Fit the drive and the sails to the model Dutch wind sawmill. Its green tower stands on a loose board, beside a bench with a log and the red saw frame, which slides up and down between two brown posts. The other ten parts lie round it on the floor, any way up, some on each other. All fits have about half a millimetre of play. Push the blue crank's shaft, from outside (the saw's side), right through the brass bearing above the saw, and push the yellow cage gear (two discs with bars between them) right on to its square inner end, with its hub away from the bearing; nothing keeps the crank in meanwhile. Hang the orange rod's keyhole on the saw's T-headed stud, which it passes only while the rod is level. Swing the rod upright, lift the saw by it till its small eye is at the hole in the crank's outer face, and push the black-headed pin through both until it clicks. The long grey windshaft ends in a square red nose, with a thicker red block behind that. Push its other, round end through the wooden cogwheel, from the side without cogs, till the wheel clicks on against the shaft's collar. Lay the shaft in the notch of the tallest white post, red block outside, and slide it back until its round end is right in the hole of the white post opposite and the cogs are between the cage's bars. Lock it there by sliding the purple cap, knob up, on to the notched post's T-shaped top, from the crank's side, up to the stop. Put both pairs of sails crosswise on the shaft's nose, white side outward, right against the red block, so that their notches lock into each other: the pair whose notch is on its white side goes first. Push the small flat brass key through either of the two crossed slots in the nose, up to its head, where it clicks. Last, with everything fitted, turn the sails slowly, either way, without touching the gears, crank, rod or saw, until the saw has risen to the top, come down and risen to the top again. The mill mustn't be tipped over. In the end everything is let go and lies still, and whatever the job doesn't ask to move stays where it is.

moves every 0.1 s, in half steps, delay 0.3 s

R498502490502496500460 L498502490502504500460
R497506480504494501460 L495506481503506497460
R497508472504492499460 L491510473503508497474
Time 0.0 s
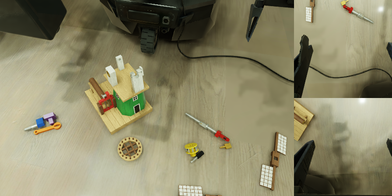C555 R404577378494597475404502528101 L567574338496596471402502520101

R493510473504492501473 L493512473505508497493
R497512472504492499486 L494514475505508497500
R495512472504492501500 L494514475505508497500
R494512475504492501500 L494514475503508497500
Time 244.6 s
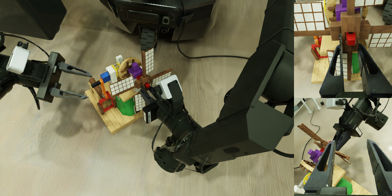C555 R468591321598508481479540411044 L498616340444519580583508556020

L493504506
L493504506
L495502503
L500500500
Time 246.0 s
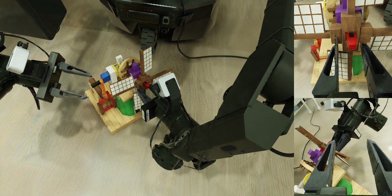C555 R468591321598508481479540411044 L497616340444520580582508556030

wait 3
L503500495
L506498492
L512498483
L515496476
L515498471
L518498473501498498508
L519498470501496496508
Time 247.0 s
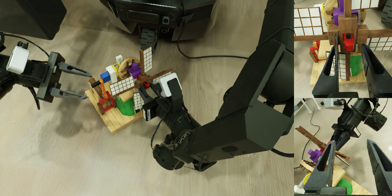C555 R468591321598508481479540411044 L500615339445518581583507555030

L521500470501494496500
L520500472506490490500
L521504476510486483500
L521506484513480476500
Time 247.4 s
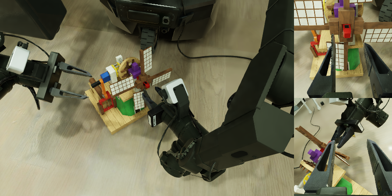C555 R468591321598508481479540411044 L503614335444518581582505556037

L522508488514478474500
L523508494516478475500
L521510495518478473500
L521510495518478473500
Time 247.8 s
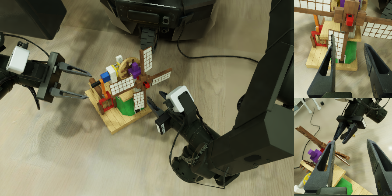C555 R468591321598508481479540411044 L506616332436520574573485567037

L521510495516478475500
L521510495516478473500
L521510495516478473500
L521508493515478476500
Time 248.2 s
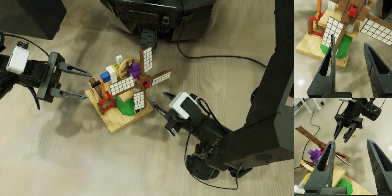C555 R468591321598508481479540411044 L509617331429522567559465573037

L521508495516478475500
L521508495516478473500
L521508495516478473500
L521508495515478476500
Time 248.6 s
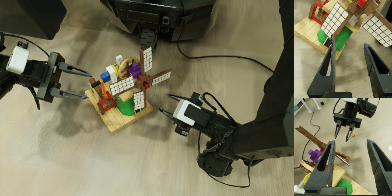C555 R468591321598508481479540411044 L513619330424528559539446575037

L522508497516478475500
L522508497516478475500
L521508495515480476500
L521508495516480473500
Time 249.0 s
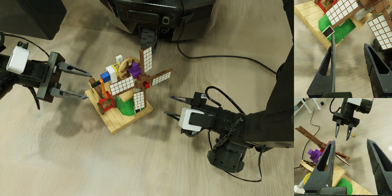C555 R468591321598508481479540411044 L516621330422535551515431571037

L521508495516478473500
L521508495514478474500
L524508496514480474500
L523508494516480475500
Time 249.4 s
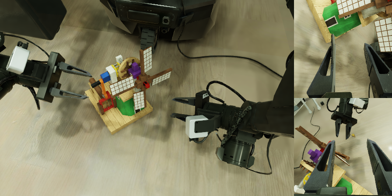C555 R468591321598508481479540411044 L519623329421543544491421561037

L521510495516478473500
L521510495516478473500
L522506497515480476500
L523508494514480474500
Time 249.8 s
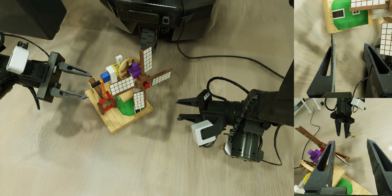C555 R468591321598508481479540411044 L523625329424554538464418545037

L521510495516480473500
L521508495516480473500
L521508495516478473500
L521508493516478473500
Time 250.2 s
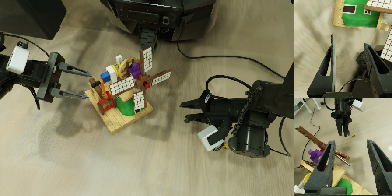C555 R468591321598508481479540411044 L527627328429562535446421530037

L521508495516480475500
L521508493516480475500
L523508494516478473500
L521508495516478473500
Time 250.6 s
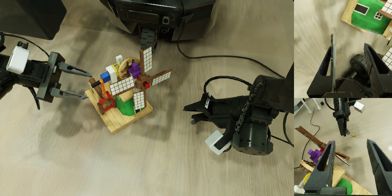C555 R468591321598508481479540411044 L531629328437571533427432508037

L521508495516480473500
L521508495516480475500
L519508493516480475500
L520510491516478473500
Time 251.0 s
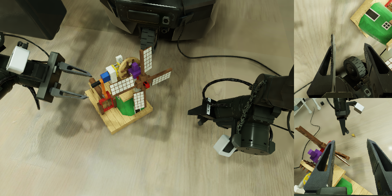C555 R468591321598508481479540411044 L535631328446577534416447487037

L520510491514478474500
L518508491513478476500
L518508489509476479500
L521512486506470482500
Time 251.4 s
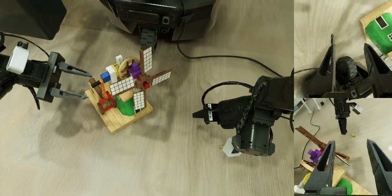C555 R468591321598508481479540411044 L539632328455582536412464470037

L525514485502468483500
L526514489499468482500
L526514496500466484500
L527514493500466484500
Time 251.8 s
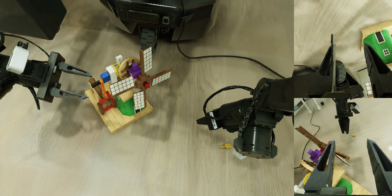C555 R468591321598508481479540411044 L542635325459586530417479448037

L530514495500466484500
L527512491500466484500
L527514493500466484500
L527514491498466484500
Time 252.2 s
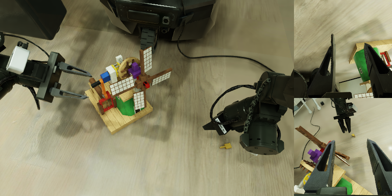C555 R468591321598508481479540411044 L546637323462590521429487430037

L527514493500466484500
L527512493500466484500
L527512491499466482500
L527514493499466482500
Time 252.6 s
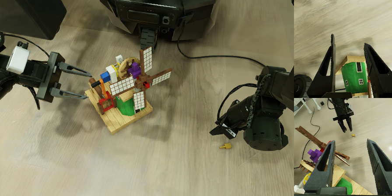C555 R468591321598508481479540411044 L550640322468594513448494415037

L525514492500468485500
L516508496500482492500
L517506494498484490500
L519508493499476488500
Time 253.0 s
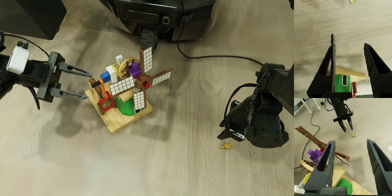C555 R468591321598508481479540411044 L555643320476597506471499404037

L516508496501478489500
L516508496500482492500
L515508492498482492500
L513508495499482490500
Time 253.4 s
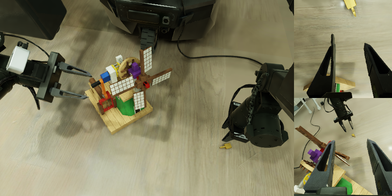C555 R468591321598508481479540411044 L558644319483599503486501401037

L511506495500484492500
L509506494499486494500
L509506494499486494500
L509506494499488494500
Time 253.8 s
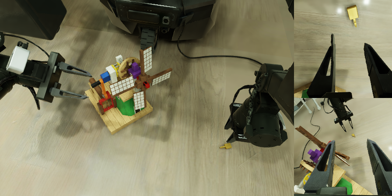C555 R468591321598508481479540411044 L561645319488599502497501400037

L507504494499490496500
L507506494499490496500
L507506494499490494500
L505504495499494496500
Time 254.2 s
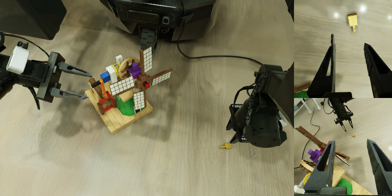C555 R468591321598508481479540411044 L562646319492600501507501400037

L503502495500494498500
L505504497499490496500
L507504496501488496500
L505504497501490496500
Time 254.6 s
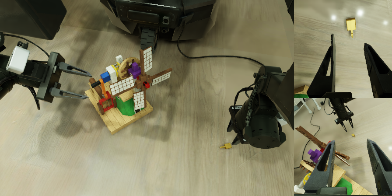C555 R468591321598508481479540411044 L564647318495600500513501401037

L506504492499490496500
L502504493500494498500
L503504495499494496500
L505504497499492496500
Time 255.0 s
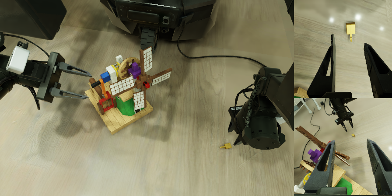C555 R468591321598508481479540411044 L565647318498600500519501402037

hold
hold
hold
hold
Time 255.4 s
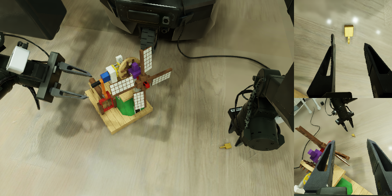C555 R468591321598508481479540411044 L565648317500600500523500403037

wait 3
L502502500
L502506500
L500514500
L498518500
L500514500
L498514500
L498516499500502500500
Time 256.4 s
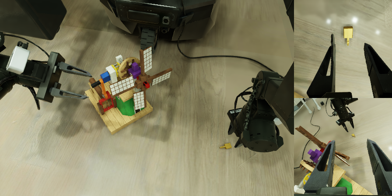C555 R468591321598508481479540411044 L566650317500600500523500403037

L498516500
L496514501
L496512501
L496512499
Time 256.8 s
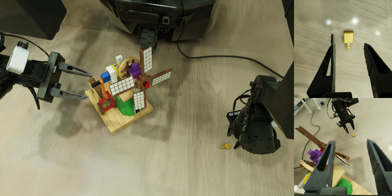C555 R468591321598508481479540411044 L566653317500600500523500403037

L498512499
L498510500
L498508500
L498508499
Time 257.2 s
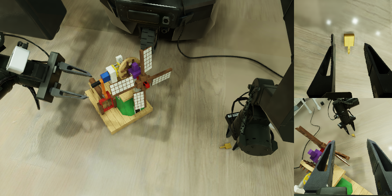C555 R468591321598508481479540411044 L566656317500600500523500403037

L496506499
L496508501
L496508501
L498508500
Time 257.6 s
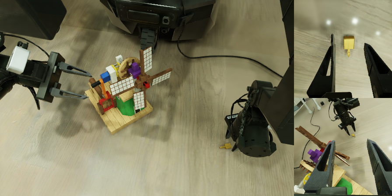C555 R468591321598508481479540411044 L566657317500600500523500403037

L498508500
L498508500
L498508500
L498508500
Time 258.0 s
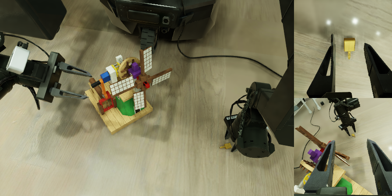C555 R468591321598508481479540411044 L566658317500600500523500403037

L498508500
L496504501500502500463
L496502501500502500463
L496500499500502500477
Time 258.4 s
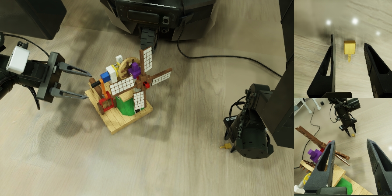C555 R468591321598508481479540411044 L566660317500600500523500403037

L498500499500502502486
L496500499500502502486
L498500500500500500486
hold
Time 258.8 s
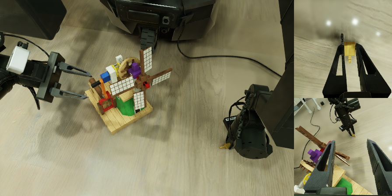C555 R468591321598508481479540411044 L566660317501600500523500403015

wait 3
L498496500
L500490500
L500476500
L501466498
L500458498499504502490
L498456500499508502490
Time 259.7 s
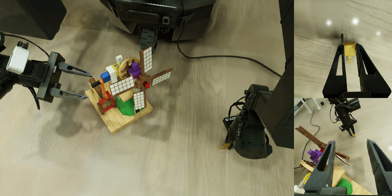C555 R468591321598508481479540411044 L565659317500600500523500403015

L495460503499516504490
L489464505498522509490
L485470508499528511490
L484476510499532513490
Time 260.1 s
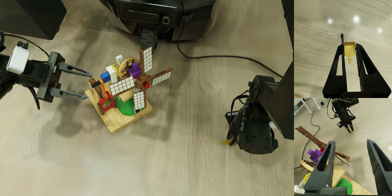C555 R468591321598508481479540411044 L563650317497600500514500401015

L482478509497534513490
L482476509497534513490
L482476509497532513490
L479476507497532513490
